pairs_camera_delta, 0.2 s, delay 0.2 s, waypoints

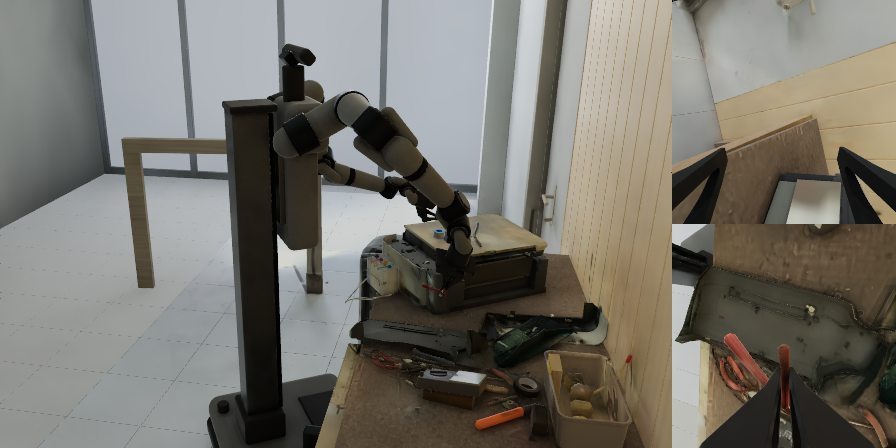R 281 161 1697, -23 79 57, 97 23 7, 6. L 396 -55 2392, 87 30 39, 48 -67 -56, 88. Base. Camera 906, 0 -94 -34

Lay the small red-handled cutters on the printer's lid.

R: position x=+50 y=-53 z=+87 rotation rx=+0.7 ry=+1.6 rz=+0.2 grip=-6 | L: position x=+0 y=+0 z=+1 rotation rx=-0.2 ry=+0.0 rz=+0.1 grip=+1 | base forward=+0 left=+0 turn_left=+0.0
